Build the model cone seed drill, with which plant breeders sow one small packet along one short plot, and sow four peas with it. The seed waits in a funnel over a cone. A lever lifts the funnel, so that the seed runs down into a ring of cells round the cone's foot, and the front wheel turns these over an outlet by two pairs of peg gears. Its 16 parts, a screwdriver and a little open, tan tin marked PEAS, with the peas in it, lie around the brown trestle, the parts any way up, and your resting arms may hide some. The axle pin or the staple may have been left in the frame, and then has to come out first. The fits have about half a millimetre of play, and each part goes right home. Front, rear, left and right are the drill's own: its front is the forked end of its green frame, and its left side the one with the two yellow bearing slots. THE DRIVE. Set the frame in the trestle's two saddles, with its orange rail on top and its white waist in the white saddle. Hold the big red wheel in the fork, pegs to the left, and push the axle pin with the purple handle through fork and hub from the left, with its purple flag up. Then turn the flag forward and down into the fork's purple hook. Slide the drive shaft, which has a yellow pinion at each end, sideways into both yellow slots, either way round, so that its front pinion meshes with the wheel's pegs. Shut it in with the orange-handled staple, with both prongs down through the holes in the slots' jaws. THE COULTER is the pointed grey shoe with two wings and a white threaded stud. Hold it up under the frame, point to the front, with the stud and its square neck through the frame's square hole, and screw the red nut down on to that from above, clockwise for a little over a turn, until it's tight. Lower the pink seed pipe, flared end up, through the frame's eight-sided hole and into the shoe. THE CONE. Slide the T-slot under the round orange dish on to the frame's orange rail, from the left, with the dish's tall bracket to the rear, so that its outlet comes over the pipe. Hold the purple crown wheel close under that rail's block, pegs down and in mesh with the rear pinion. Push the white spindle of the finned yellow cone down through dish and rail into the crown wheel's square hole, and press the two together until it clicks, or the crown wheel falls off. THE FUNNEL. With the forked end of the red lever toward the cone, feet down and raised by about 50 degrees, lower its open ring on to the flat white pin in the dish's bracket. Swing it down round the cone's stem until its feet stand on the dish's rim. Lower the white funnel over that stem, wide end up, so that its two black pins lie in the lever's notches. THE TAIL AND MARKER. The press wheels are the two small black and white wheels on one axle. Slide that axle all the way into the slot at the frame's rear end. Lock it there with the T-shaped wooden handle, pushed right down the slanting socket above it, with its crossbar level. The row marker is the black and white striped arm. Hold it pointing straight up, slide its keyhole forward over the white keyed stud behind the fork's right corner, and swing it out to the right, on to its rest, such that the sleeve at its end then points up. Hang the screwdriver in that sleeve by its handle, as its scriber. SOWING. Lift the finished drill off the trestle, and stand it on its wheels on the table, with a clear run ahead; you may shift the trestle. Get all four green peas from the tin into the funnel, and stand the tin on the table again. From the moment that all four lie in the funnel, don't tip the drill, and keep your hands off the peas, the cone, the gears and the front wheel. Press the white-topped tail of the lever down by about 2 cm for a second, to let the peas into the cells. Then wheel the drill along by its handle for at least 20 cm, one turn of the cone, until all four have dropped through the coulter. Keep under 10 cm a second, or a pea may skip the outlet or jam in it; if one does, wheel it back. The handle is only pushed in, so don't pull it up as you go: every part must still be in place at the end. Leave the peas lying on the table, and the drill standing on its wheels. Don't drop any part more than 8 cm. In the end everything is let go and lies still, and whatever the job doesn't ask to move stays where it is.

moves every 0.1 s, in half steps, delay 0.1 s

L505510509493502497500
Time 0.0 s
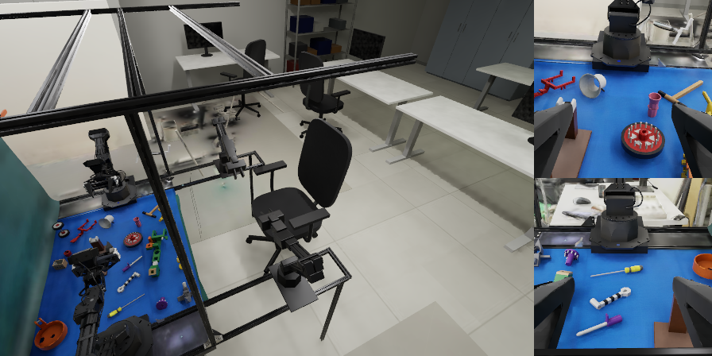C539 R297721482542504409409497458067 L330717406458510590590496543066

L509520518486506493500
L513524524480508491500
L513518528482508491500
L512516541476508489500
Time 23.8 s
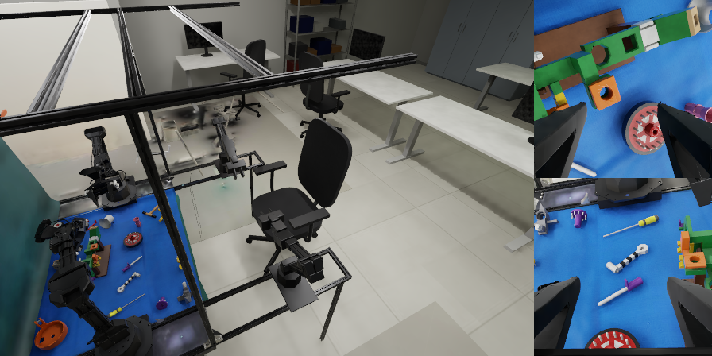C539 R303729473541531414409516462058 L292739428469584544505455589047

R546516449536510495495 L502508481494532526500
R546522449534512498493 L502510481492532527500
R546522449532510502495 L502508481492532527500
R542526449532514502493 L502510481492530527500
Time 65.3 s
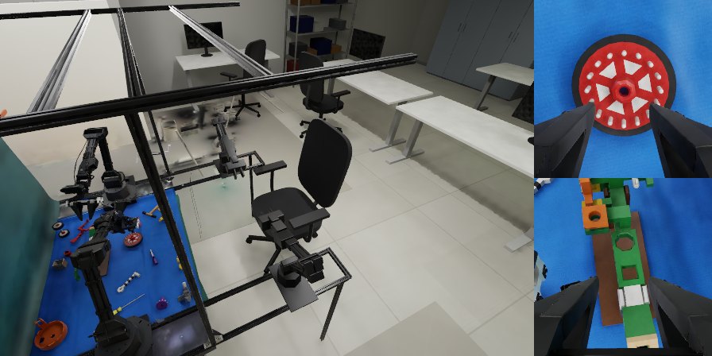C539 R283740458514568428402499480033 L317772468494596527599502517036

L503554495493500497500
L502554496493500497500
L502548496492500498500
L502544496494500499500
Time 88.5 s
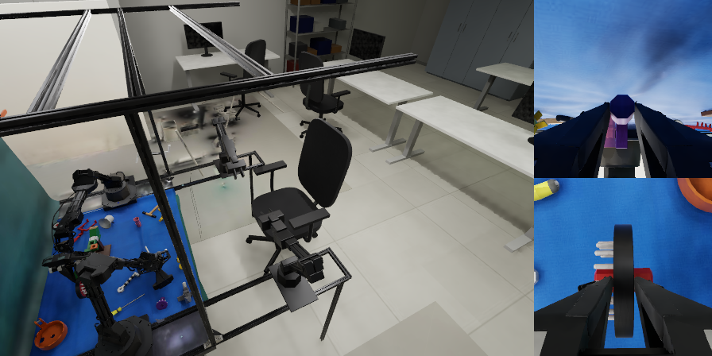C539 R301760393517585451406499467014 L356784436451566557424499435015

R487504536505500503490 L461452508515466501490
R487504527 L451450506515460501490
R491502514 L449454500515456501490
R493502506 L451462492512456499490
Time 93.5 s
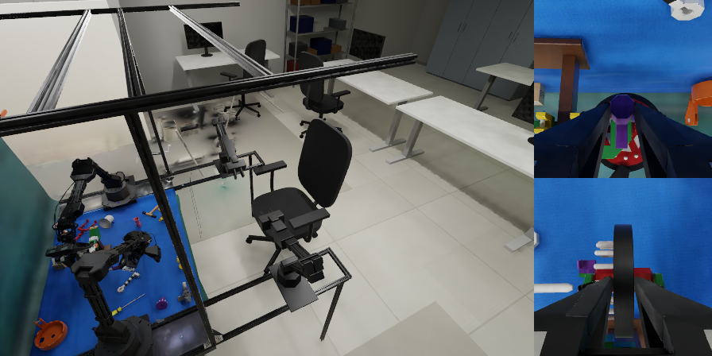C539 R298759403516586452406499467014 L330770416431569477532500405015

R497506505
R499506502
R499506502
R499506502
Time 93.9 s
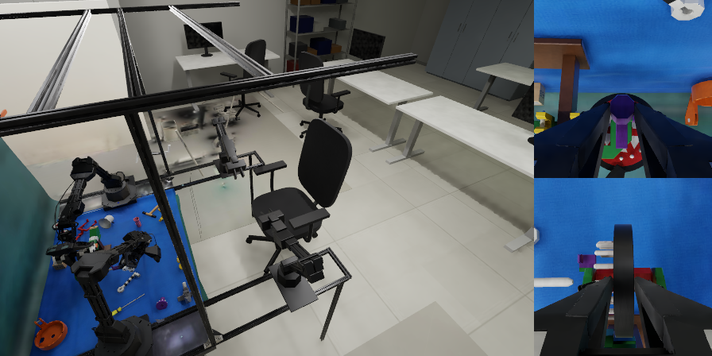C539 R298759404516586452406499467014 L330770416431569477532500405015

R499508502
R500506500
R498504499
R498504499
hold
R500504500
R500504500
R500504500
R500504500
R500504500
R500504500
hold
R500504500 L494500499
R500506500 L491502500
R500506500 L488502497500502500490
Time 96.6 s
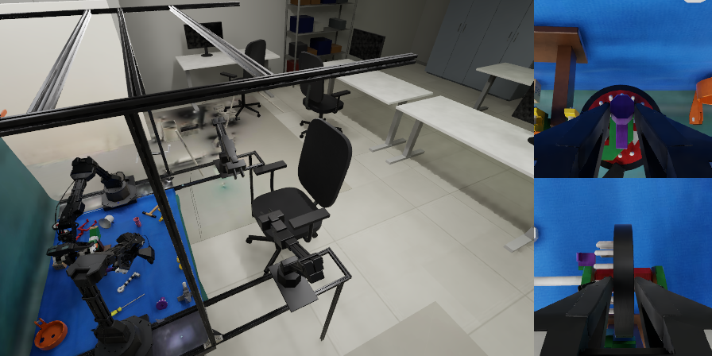C539 R298760404516586452406499467014 L323770413432569477533501405015

L496500498
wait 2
L492500498
L486502496
L482500496
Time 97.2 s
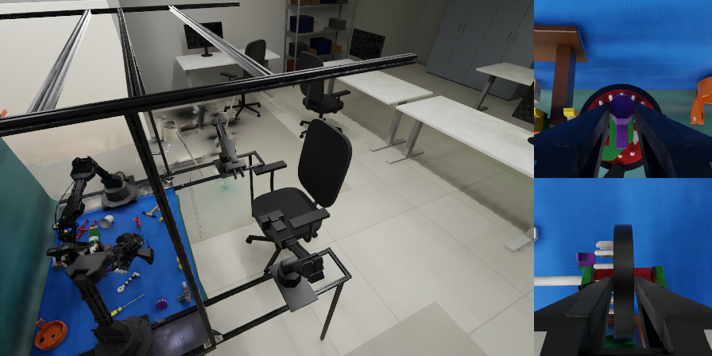C539 R298760404516586452406499467014 L322770413431569477532500405015

L482500496
L482500496
L482502496
L481502493
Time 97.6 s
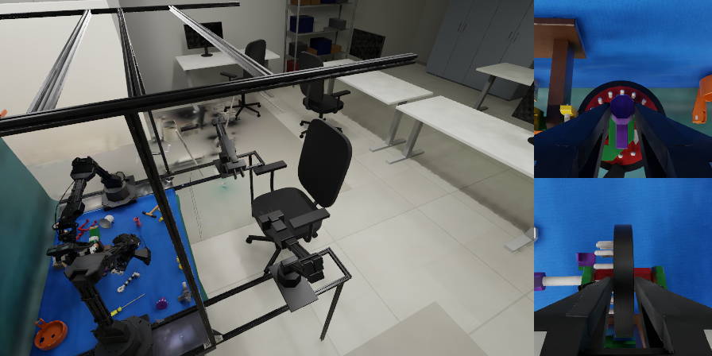C539 R298760404516586452406499467014 L319770412431569477532500405015

L480500495
L482500496
L482502496
L483502494
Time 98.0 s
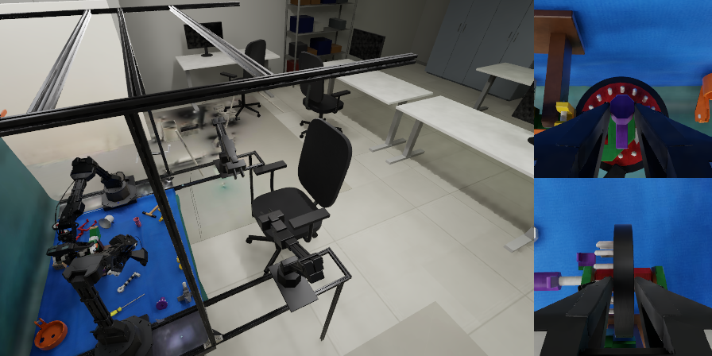C539 R298760404516586452406499467014 L316770411431569477532500405015

L481500493
L482500496
L482500496
L488500497
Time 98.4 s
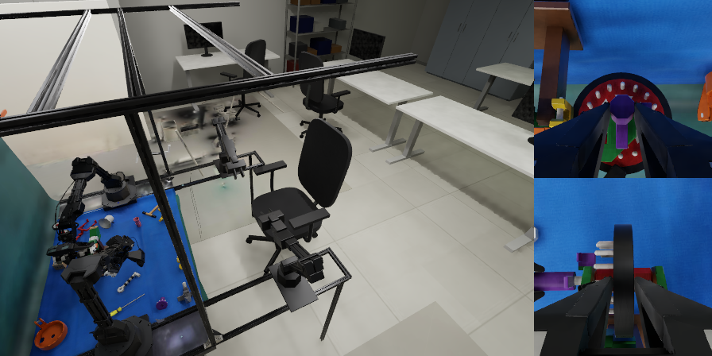C539 R298760404516586452406499467014 L313770410431569477532500405015

L488500497
L486500498
L486500496
L488500497
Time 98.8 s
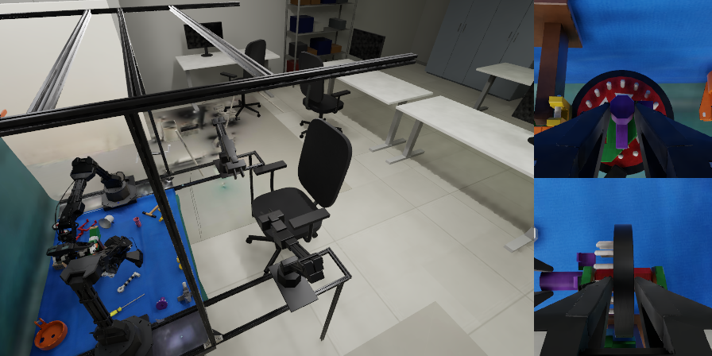C539 R298760404516586452406499467014 L311770409431569477532500405015

L492500498
L494500499
L494500499
L494500499
L494500499
L496500500
L496500500
L496500500
L496500500
R502498501500500500519
R502498501500500500519
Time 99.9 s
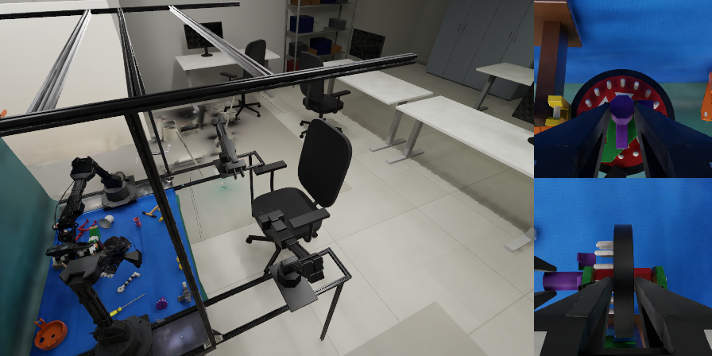C539 R297760404516586452406499467015 L310770409431569477531500405015

R502498501500500500514
hold
hold
hold
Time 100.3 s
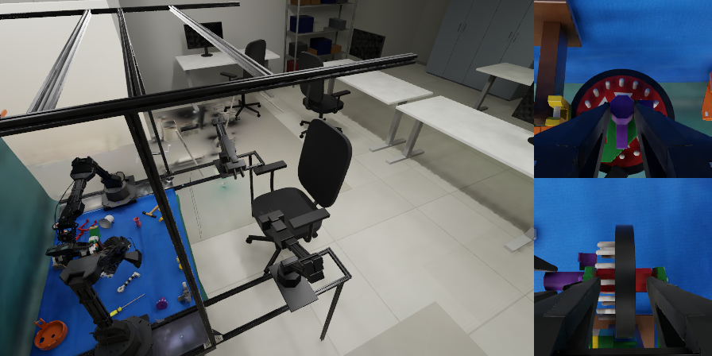C539 R297760404515586452406499467031 L310770409431569478531500405015

hold
R498492508
R494484517504500500500
R492464521500500500500
R492440523
R493446514494500499500
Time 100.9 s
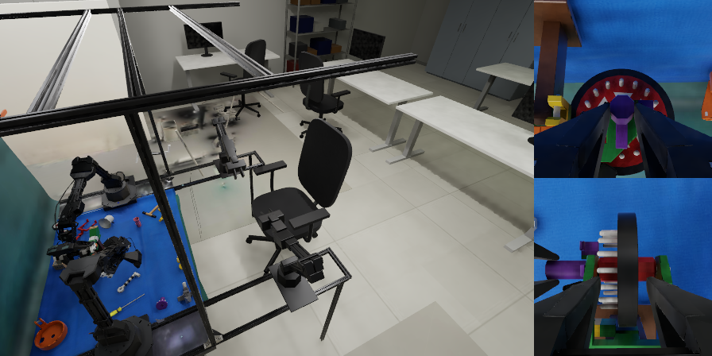C539 R297760407515588454406499467031 L310770409431569477531500405015

R494464508
R496480503
R496482503
R496482503
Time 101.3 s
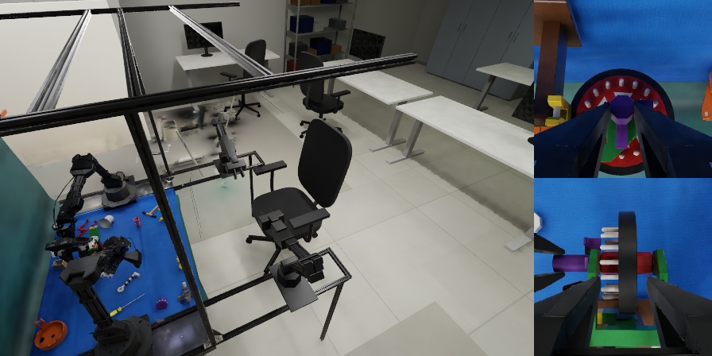C539 R296756408515587453406499467031 L310770409431569477531500405015

R496482500
R496486500
R496492500
R498496499
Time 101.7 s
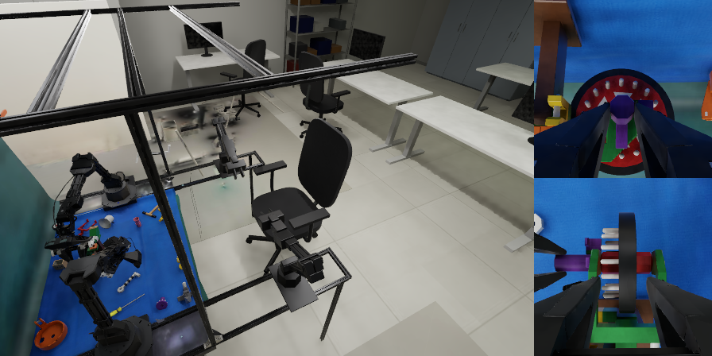C539 R296754408515587452406499467031 L310770409431569477531500405015

hold
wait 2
L502502505508502502490
L503504508516502503490
L504504506522502504490
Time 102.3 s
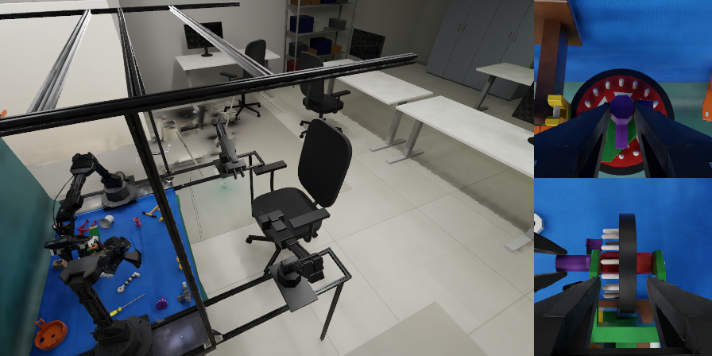C539 R296754408515586452406499467031 L310770409430568480532504405015

L505502504524502505490
L507502503524502505490
L507502503524502505490
L508500502524502505490
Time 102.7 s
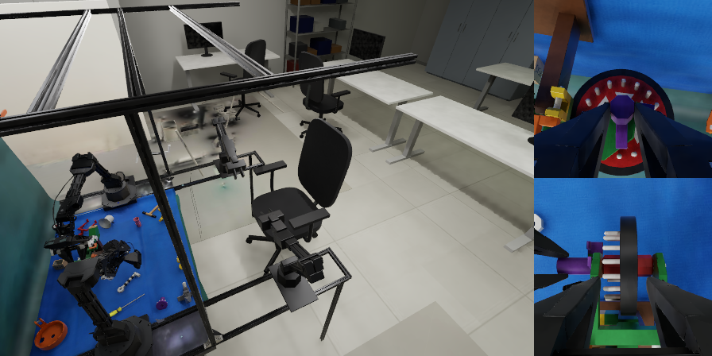C539 R296754408515586452406499467031 L309770410427568488531517407015

L509500500524502505490
L509500500524502505490
L509500500524502505490
L507502499522502506490
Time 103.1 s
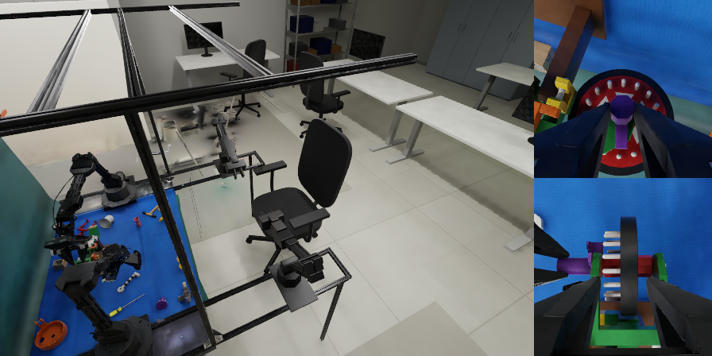C539 R296754408515586452406499467031 L309770410424565498530532410015

L507500499522502506490
L507500499520502505490
L507500499520502505490
L508500497520502505490
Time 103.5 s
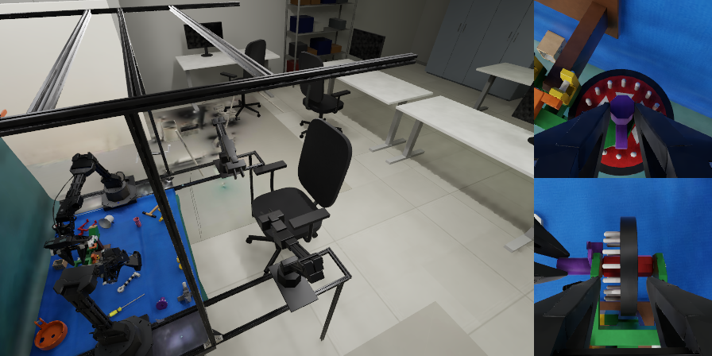C539 R296754408515586452406499467031 L309770410422562506528544415015

L506500496520502505490
L506500496517502506490
L506500496517502506490
L508500497517502506490
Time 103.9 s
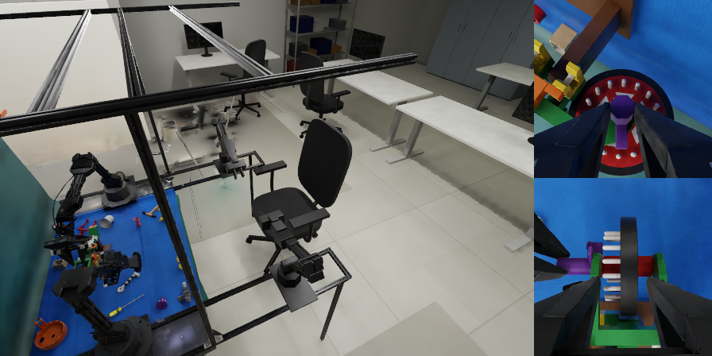C539 R296754408515586452406499467031 L309769410419558514526556421015

L505498498517500506490
L506500496515500505490
L506498496515502505490
L506498496517502506490
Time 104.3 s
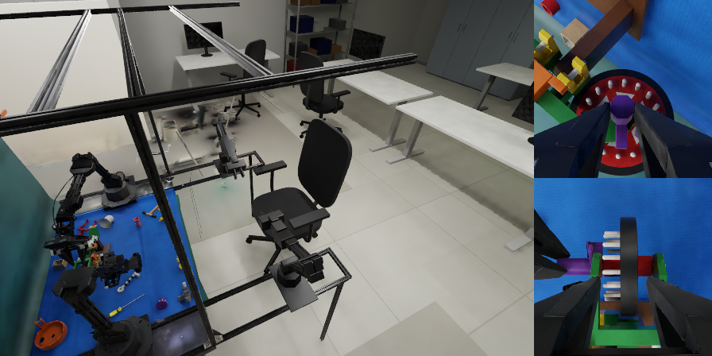C539 R296754408515586452406499467031 L309769410417552520524566428015

L504498495517500506490
L506498496514500507490
L506498496514500507490
L504498495514502507490
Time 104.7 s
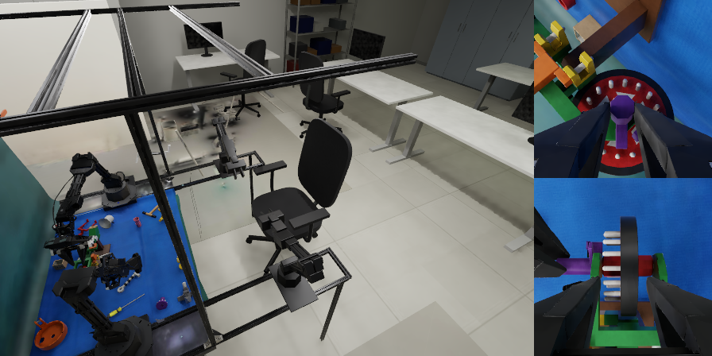C539 R296754408515586452406499467031 L309769410416548525522573435015

L504500495514500507490
L504500495514500509490
L504500495514500509490
L504500495515502509490
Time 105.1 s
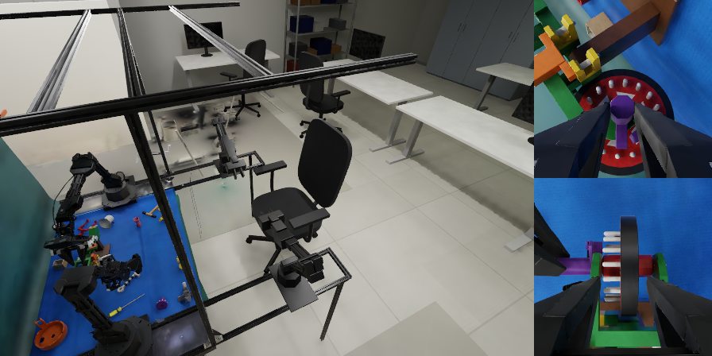C539 R296754408515586452406499467031 L309768409414542530519580444015

L504498497516502508490
L504498495515500509490
L504496497515500509490
L504496497515500509490
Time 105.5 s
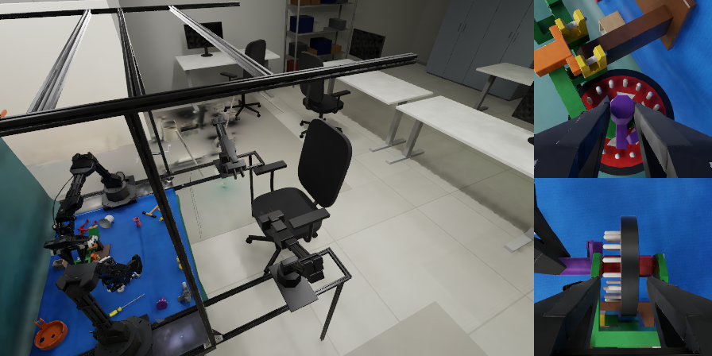C539 R296754408515586452406499467031 L309768409413534535516587454015

L504498497517502510490
L504496497519502511490
L504496497517502510490
L504494497517502510490
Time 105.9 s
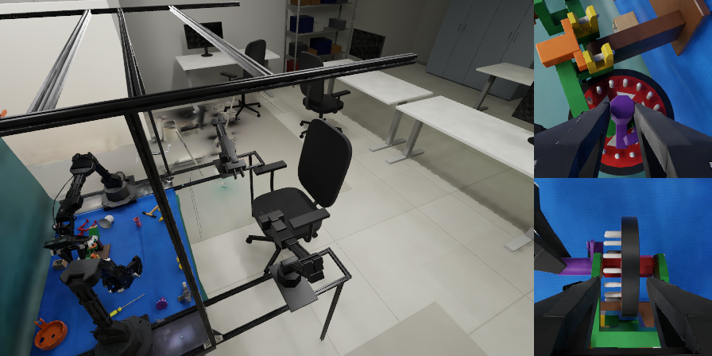C539 R296754408515586452406499467031 L309768409412526539512593465015

L506494496519502511490
L505492498521502512490
L505492498521502512490
L506494496521502512490
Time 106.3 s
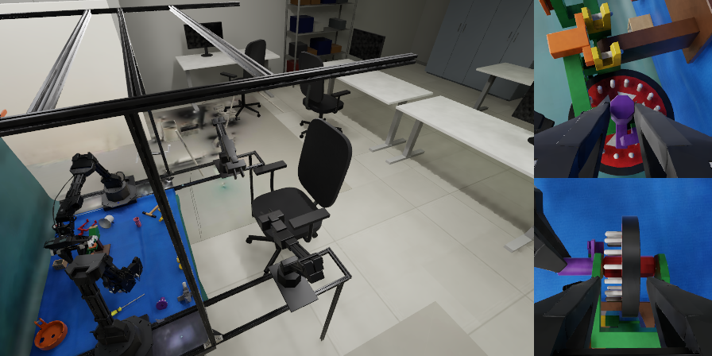C539 R296754408515586452406499467031 L309768409411518541508597475015

L508494497521502512490
L508492497522502510490
L508492497522502510490
L508492497521502512490
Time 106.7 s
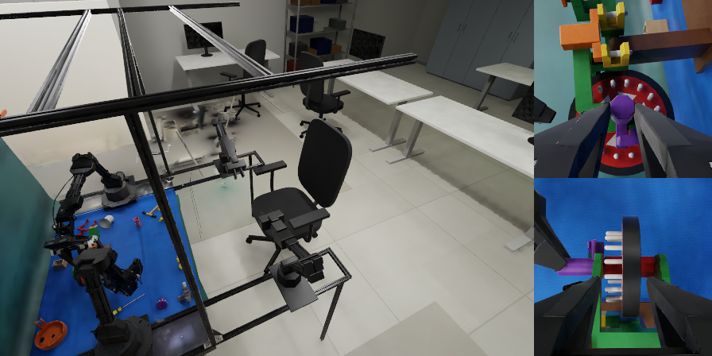C539 R296754408515586452406499467031 L309767409410508543504599489015

L507494494521502512490
L506500496517500510490
L506506496513500506490
L507504499509500504490
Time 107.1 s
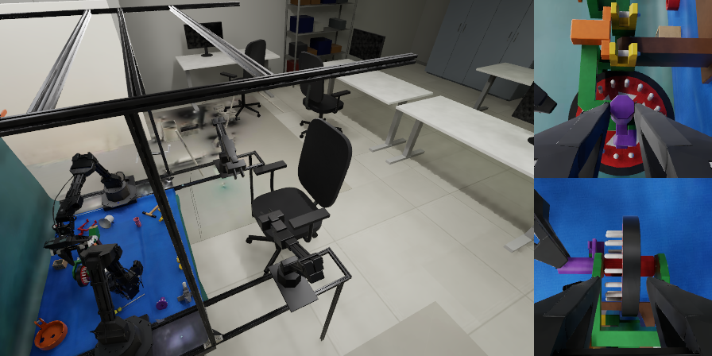C539 R296754408515586452406499467031 L309768409410500545500600500015

L507500499
L507498499
L507496499
L508496497
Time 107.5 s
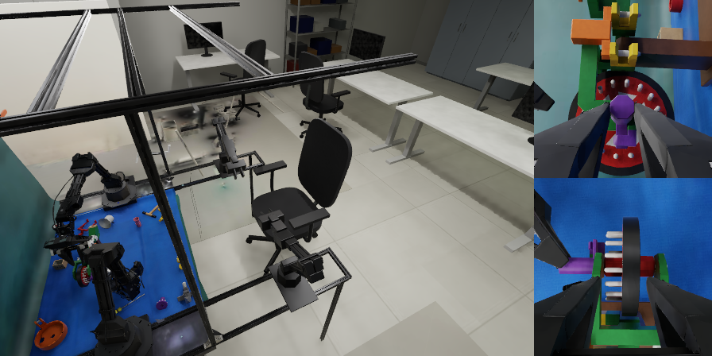C539 R296754408515586452406499467031 L309769409411497545499600503015

L508496497
L505496498
L505498498
L504496497
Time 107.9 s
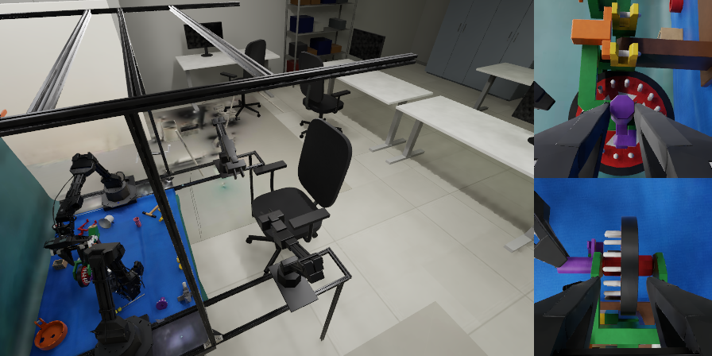C539 R296754408515586452406499467031 L310769409410497544499600503015

L503498499
hold
hold
R510490511510512498500
R518480522518524495500
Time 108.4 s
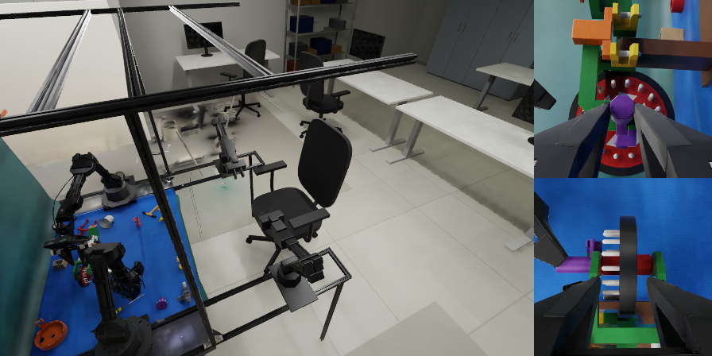C539 R296754408515587453405499468031 L310768409410497544498600504015

R524470520518530495500
R531468514514532498500
R530474512513534500500
R525482512513536500500
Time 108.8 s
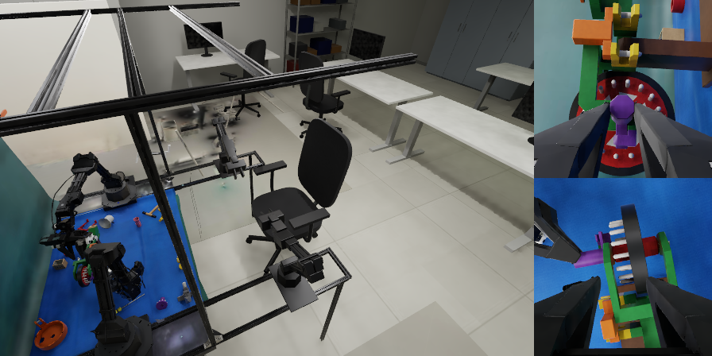C539 R299746411508590458400506492031 L310768409410497544498600504015

R519490511513536501500
R516494512510536502500
R516498514509536504500
R516500514509538504500
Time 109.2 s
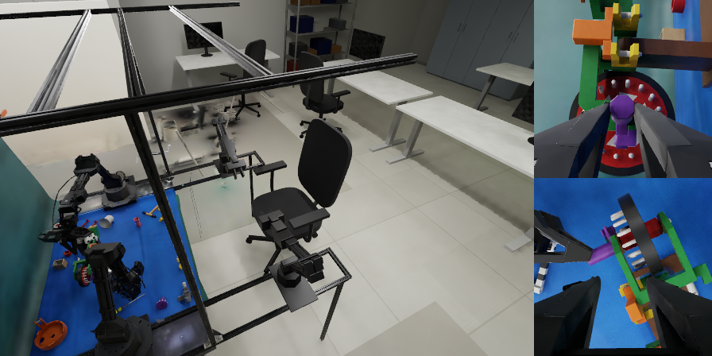C539 R301742413500593462402507517031 L310768409410497544498600504015

R516506514507538503500
R515510516506538505500
R511514514506538507500
R511518514506536507500
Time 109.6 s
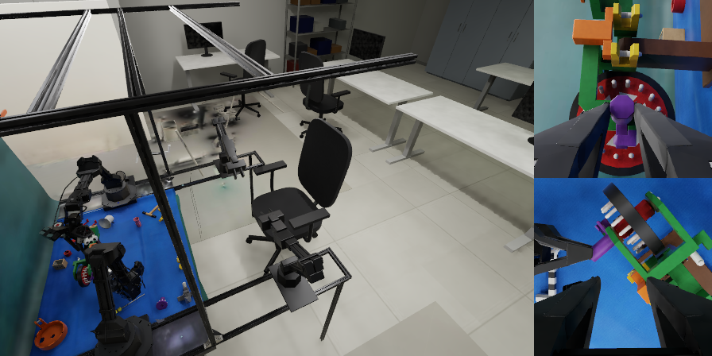C539 R302741415492594466408506539031 L310768409410497544498600504015

R510522516506538507500
R512522517505538509500
R510526516502538510500
R511528519501538512500
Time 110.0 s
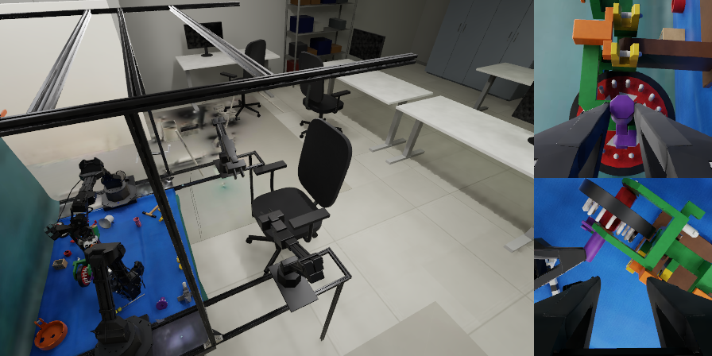C539 R303742417482594471421503561031 L310768409410496544498600504015

R509532518501538512500
R509534518500536513500
R507538519499536515500
R509540519499538517500
